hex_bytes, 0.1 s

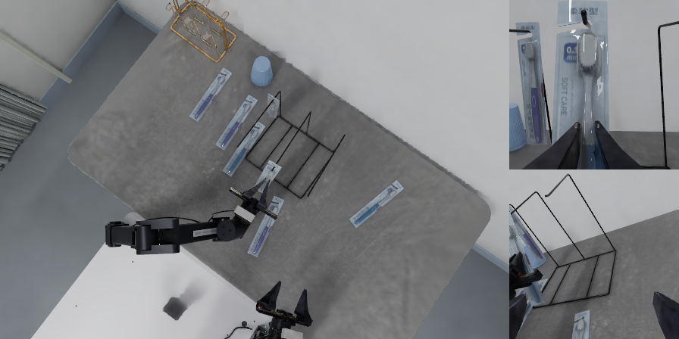R 101 993 -250, 33 13 93, 84 42 -36, 88. L 29 1026 62, 52 -19 84, 85 2 -52, 9. Camera 1214, -1 100 10, 100 1 0

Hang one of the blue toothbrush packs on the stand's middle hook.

8008008008008008000007DE80087080484B7FCFFF
